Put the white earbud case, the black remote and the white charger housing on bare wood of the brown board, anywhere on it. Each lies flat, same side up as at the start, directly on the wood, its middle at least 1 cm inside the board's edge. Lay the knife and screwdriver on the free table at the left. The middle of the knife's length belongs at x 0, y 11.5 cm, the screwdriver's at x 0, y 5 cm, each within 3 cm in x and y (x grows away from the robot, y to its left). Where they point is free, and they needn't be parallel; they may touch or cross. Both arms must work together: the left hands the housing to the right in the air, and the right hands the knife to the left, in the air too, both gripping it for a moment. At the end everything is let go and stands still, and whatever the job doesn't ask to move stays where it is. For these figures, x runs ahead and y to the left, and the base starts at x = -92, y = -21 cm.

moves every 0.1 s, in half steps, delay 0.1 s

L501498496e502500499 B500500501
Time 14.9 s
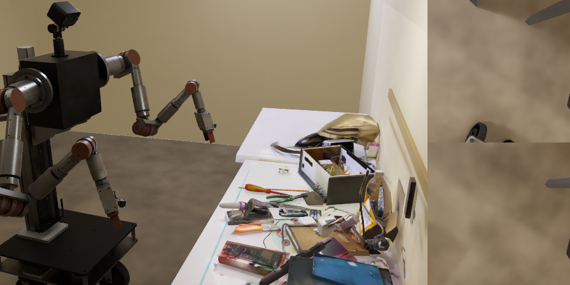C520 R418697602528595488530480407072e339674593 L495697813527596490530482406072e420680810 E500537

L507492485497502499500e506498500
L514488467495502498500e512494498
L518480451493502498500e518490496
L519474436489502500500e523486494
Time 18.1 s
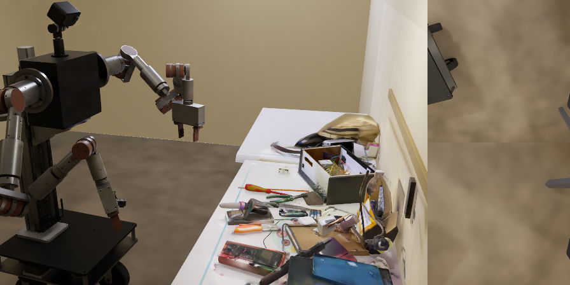C520 R418697602528595488530480407072e339674593 L472664728499600499581500441072e458631793 E500537

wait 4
R507494502499500498500e502496495
R526476508499498492500e512480481
R550454514498496484500e525460463
R564432519497496480500e534438447
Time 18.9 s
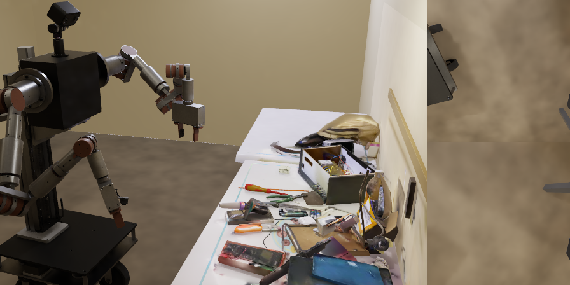C520 R422694603532594488529478407072e341670590 L472664729499600500580500441072e458631793 E500537

R566420523498496477500e537418438
R561412522499496475500e530402430
R549412518503500478500e520386427
R530420513508506482500e508376427
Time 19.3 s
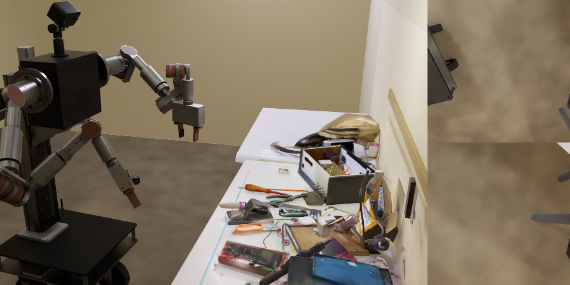C520 R435677609548587490527474407072e346653577 L472664729499600500580500441072e458631793 E500537

R510430503512510485500e488372432
R493440492514516491500e474374441
R482448481517520494500e461380450
R476456475519524495500e450396461
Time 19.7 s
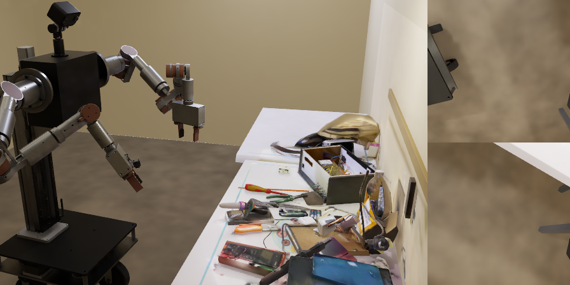C520 R437663610555583494515483403072e343627563 L472664729499600500581500441072e458631793 E500537

R471464472519524495500e445414471
R472474476518522498500e448434480
R477482478515520499500e459452487
R489488487508512499500e476474494
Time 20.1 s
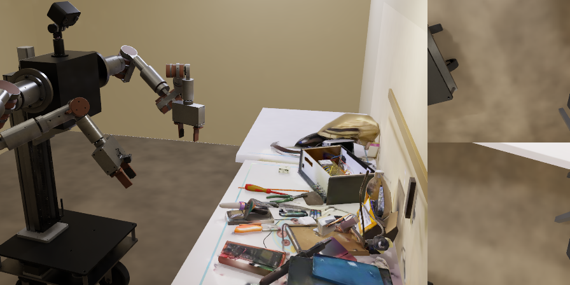C520 R430657605557582496496498400072e333610557 L472664729499600500580500441072e458631793 E500537

R496494495e489490498
hold
hold
hold
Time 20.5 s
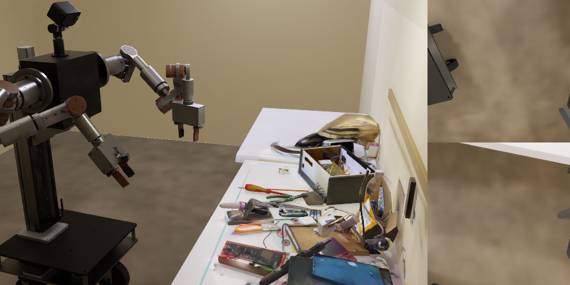C520 R430656605557582497494500400072e331607557 L472664729499600500580500441072e458631793 E500537

hold
B505500502
B510501504
B515501504
B518501505
B519501506
B519502506
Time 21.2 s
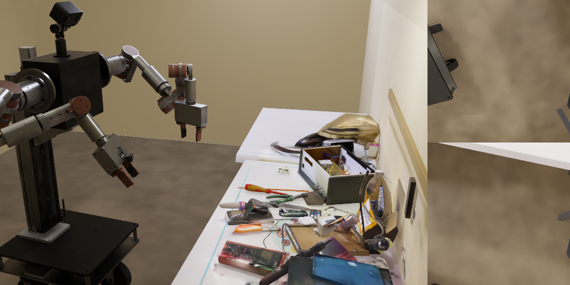C520 R434656604557582497495500400072e335607556 L476664729499600500581500441072e461631793 E500537

B519502506
B519502506
B519502506
B520502506
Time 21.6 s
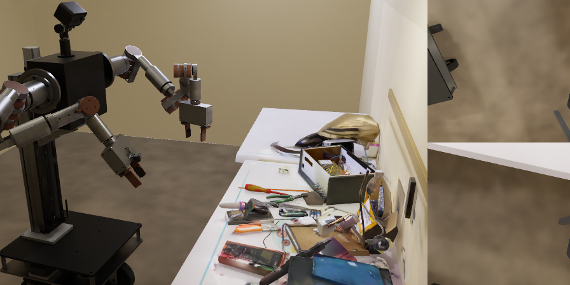C520 R441656604557582498496500400072e343607554 L481664729499600500582500442072e466631793 E500537

B520502506
B520502506
B519501506
B519501507
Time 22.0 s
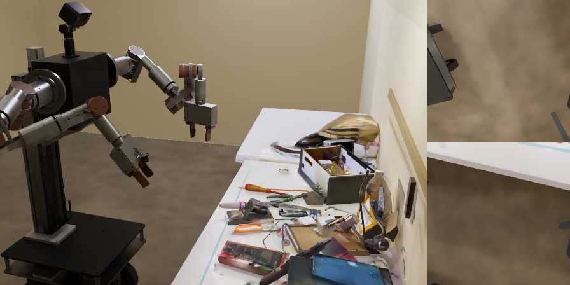C520 R448656604557582498497500400072e350607553 L487664729499600500582500443072e470631793 E500537

B519501506
B519502506
B519502507
B519502506
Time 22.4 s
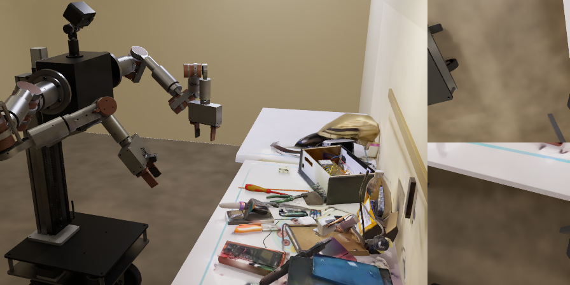C520 R454656604557582499499500400072e357607552 L491664730499600500583500444072e474631794 E500537

B519502506
B519502506
B519502506
B519502506
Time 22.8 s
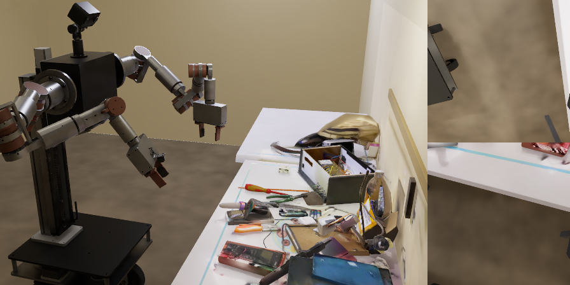C520 R460656604557582500500500400072e364607551 L496664730499600499584500445072e478631794 E500537

B520502506
B520501506
B520501506
B519501506
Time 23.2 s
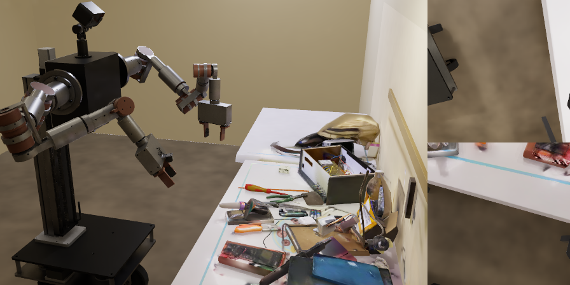C520 R467656605557582500501500400072e371607550 L501664731499600499584500446072e483631794 E500537

B519502506
B519502506
B519502507
B520502507
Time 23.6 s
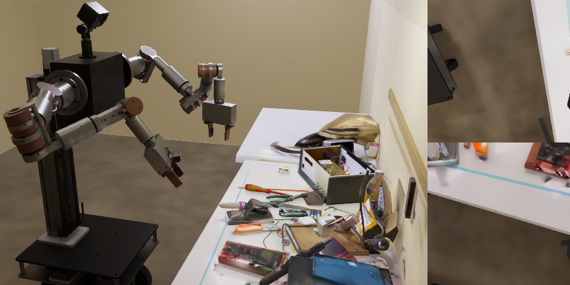C520 R472656605557582501502500400072e377607549 L506664731499600499585500447072e486631795 E500537

B520502506
B520502506
B519502506
B519502506
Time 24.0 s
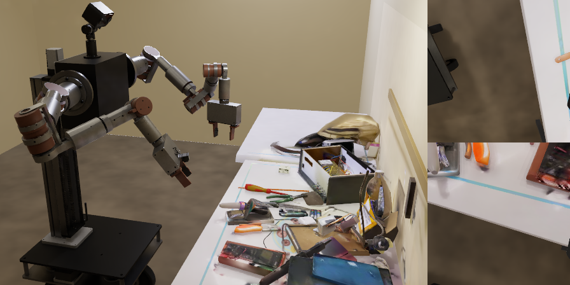C520 R480656605557582502503500400072e386607549 L512664732499600499585500448072e491631795 E500537

B519501506
B519501506
B519501506
B519502506
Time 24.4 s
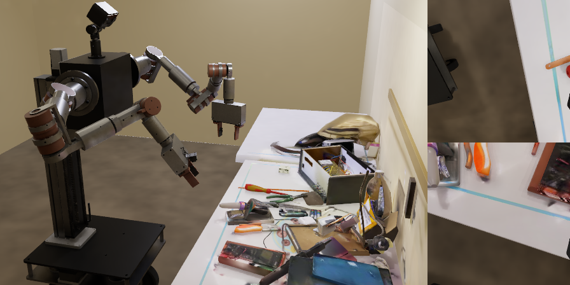C520 R486656606557582502504500400072e393607548 L516664733499600499586500449072e496631796 E500537

B519502507
B519502506
B520502506
B520502507
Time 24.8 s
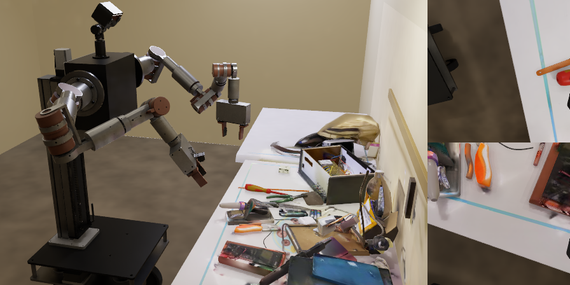C520 R492656606557582503505500400072e399607548 L521664734499600499586500450072e499631796 E500537

B520502506
B519502506
B519501506
B519501506
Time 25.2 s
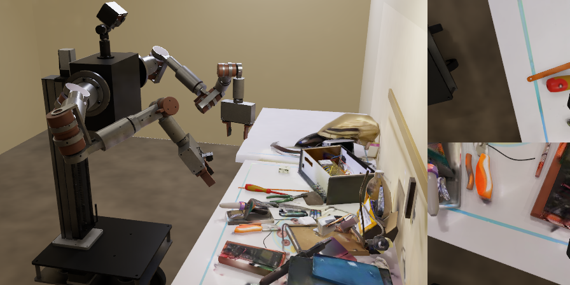C520 R499656607557582503507500400072e407607547 L526664735499600499587500451072e504631797 E500537

B519501506
B520502506
B520502506
B520502507
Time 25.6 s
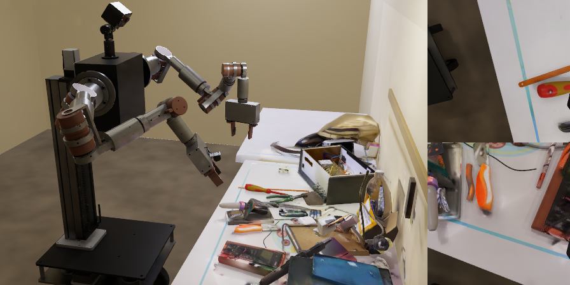C520 R506656607557582504508500400072e414607546 L531664736499600499588500452072e508631798 E500537

B519502506
B519502506
B519502506
B519501506
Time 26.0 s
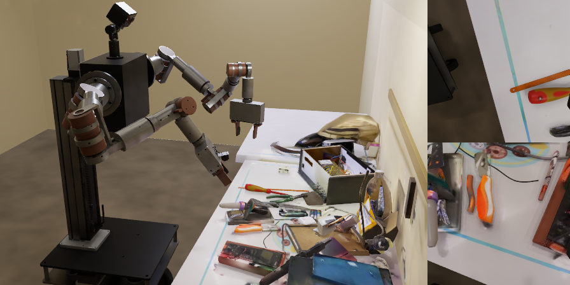C520 R511656608557582505509500400072e420607546 L536664737499600499588500453072e512631798 E500537

B519501506
B519501507
B519502506
B520502506
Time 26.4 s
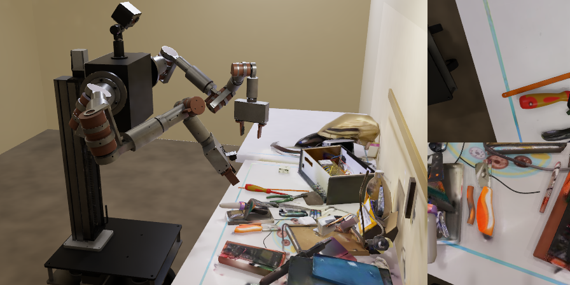C520 R518656609557582505510500400072e427607546 L541664738499600499589500454072e516631799 E500537

B520502506
B520502506
B520502506
B519501506
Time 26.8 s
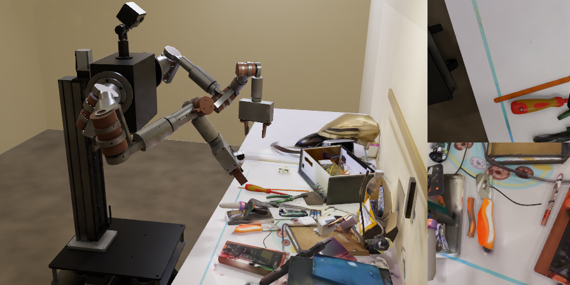C520 R524656609557582506511500401072e434607546 L546664739499600499589500455072e520631800 E500537

B519501506
B519501506
B519502506
B520502506
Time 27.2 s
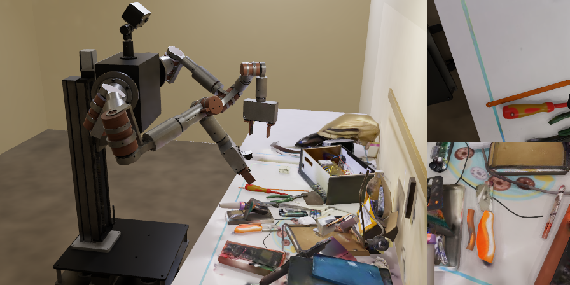C520 R530656610556582507512500401072e441607546 L550664740499600499590500456072e525631801 E500537

B520502506
B520502507
B519502507
B519502506
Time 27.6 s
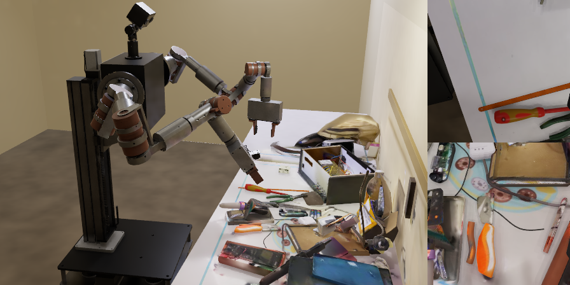C520 R537656611556582507513500401072e449607546 L555664741499600499590500457072e529631802 E500537

B519501506
B519501506
B520501506
B520502506
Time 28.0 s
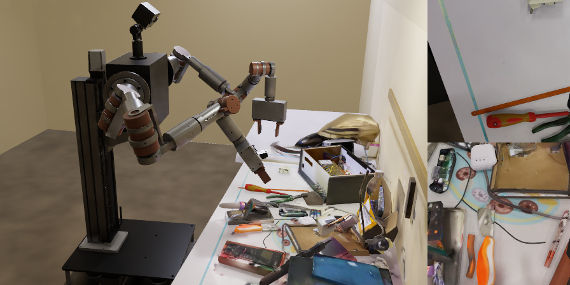C520 R543656612556582508514500401072e456607546 L560664742499600499591500458072e533631803 E500537

B520502506
B519502506
B519502506
B519501506
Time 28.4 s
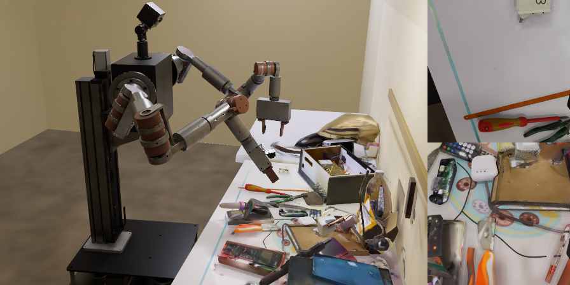C520 R550656614556582509515500401072e463607546 L565664744499600499591500459072e537631804 E500537

B519501506
B520501507
B520502507
B520502506
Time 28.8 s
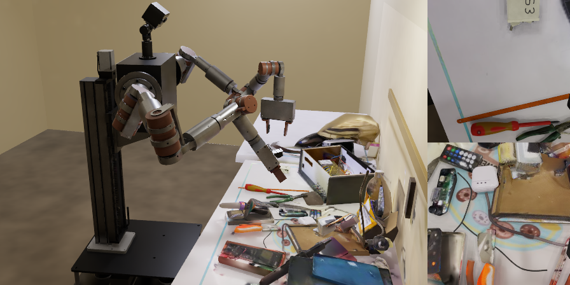C520 R557656615556582509517500401072e471607546 L571664745499600499592500460072e542631805 E500537

B520502506
B514501505
B509501503
hold
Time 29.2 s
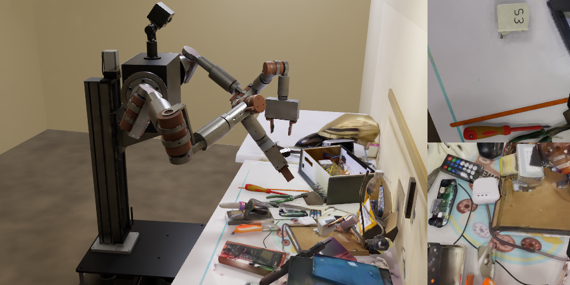C520 R562656616556582510518500402072e477607546 L575664746499600499592500461072e545631806 E500537

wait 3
Le500500500
L500502500500504500500e500500500
L500504500500508500500e500502502
L500504500498510500500e503502506
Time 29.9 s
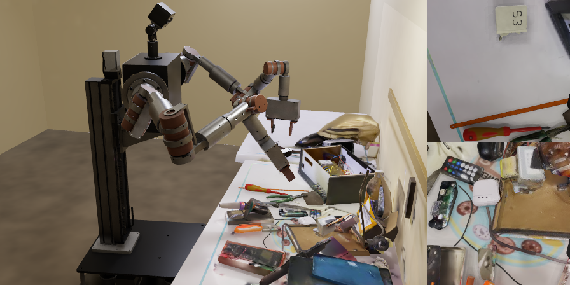C520 R562656616556582510518500402072e478607546 L575664747499600500591500459072e546631806 E500537

L502506500498514502500e503502508
L502508502498518502500e503502508
L502508502496520502500e503504510
L502508500494522503500e503504512
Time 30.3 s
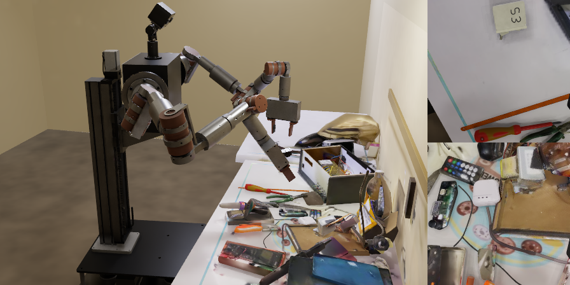C520 R562656616556582510518500402072e478607546 L575665747498600498586500448072e546631808 E500537

L502510500494524503500e504504514
L502512502494526503500e504504514
L502512504494530501500e504506516
L502512502494532501500e504504518
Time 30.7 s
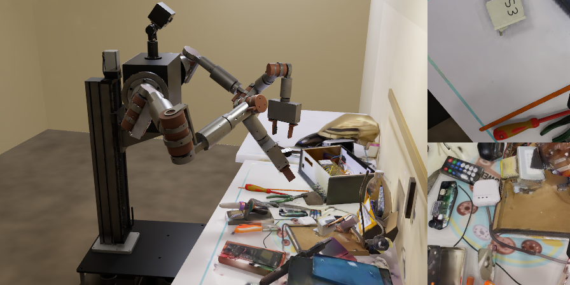C520 R562656616556582510518500402072e478607546 L576667747496600493571498430072e547632811 E500537

L504514502492534503500e506504517
L504514504492534501500e504506518
L502514504492536501500e504506520
L502514502490538501500e504506522
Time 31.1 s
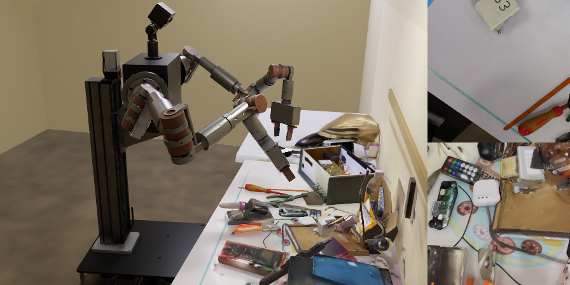C520 R562656616556582510518500402072e478607546 L576670747493599489553495415072e548633814 E500537

L502514502488540499500e505506524
L502514504488540499500e505506524
L502514504488540497500e505504524
L502512504488542497500e505506524
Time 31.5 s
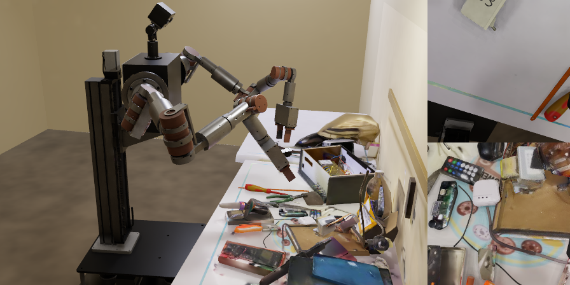C520 R562656616556582510518500402072e478607546 L577673747489598482520485403072e549634820 E500537

L503512506488544497500e504504522
L502512504485544496500e505506526
L503514506485542496500e503506528
L502512504483542494500e503506528
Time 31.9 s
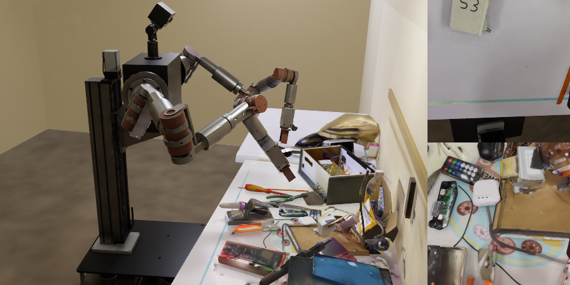C520 R563656616556582510518500402072e478607546 L577675748485596477489475404072e550635824 E500537

L502510504483542492500e503506528
L503512506483542492500e503504528
L503510506483542492500e503504526
L503510508483542492500e503504526
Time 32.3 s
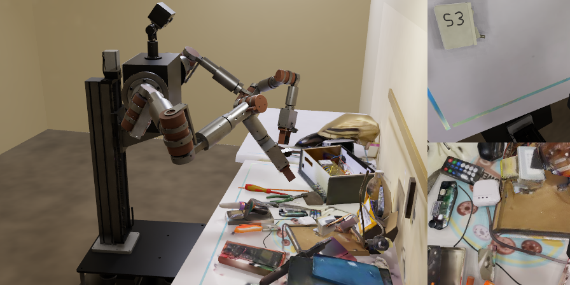C520 R563656616556582510518500402072e478607546 L578677748481593469453464420072e551636831 E500537

L505508506481540490500e501504526
L505506506481540488500e501504526
L503508506483540488500e501502526
L503508506483536488500e501502526
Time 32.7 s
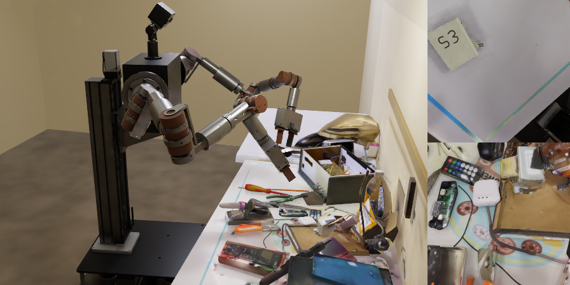C520 R563656616556582510518500402072e478607546 L578679749479590462427459445072e551637837 E500537

L505506508480536486500e501502528
L505504508482536486500e501502526
L503504506482534486500e500502522
L505504506482532486500e499502524
